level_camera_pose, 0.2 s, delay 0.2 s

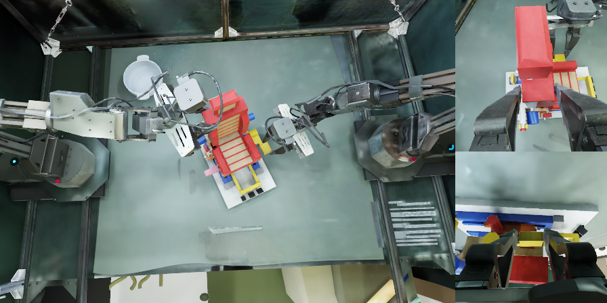R 112 791 224, -63 73 -26, 43 5 -90, 30. L -46 614 240, 67 67 32, 42 2 -91, 39. Camera 861, -1 97 26, 100 1 0
R528698306437573474543505410030 L488653310567567532542502409039

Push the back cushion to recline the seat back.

R528697306438573471543501410000 L488654310
